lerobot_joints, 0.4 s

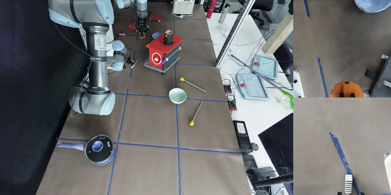R joints 5 -84 117 -54 85 197, 200 -126 81, 15 42 -89, -93 36 1, 30. L joints -22 -129 -122 -64 -105 -152, 287 95 213, 0 -1 -100, 97 -22 0, 12. Camera 404 -1125 1024, -3 57 -82, 100 7 1
{"right_j1.pos": 4.5, "right_j2.pos": -84.0, "right_j3.pos": 117.4, "right_j4.pos": -53.9, "right_j5.pos": 84.7, "right_j6.pos": 197.2, "right_grip.pos": 34, "left_j1.pos": -21.7, "left_j2.pos": -128.5, "left_j3.pos": -122.1, "left_j4.pos": -64.1, "left_j5.pos": -104.7, "left_j6.pos": -152.2, "left_grip.pos": 13}

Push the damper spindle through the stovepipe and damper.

{"right_j1.pos": 4.5, "right_j2.pos": -84.0, "right_j3.pos": 117.4, "right_j4.pos": -53.9, "right_j5.pos": 84.7, "right_j6.pos": 197.2, "right_grip.pos": 34, "left_j1.pos": -25.4, "left_j2.pos": -130.7, "left_j3.pos": -122.4, "left_j4.pos": -61.0, "left_j5.pos": -107.3, "left_j6.pos": -148.9, "left_grip.pos": 0}
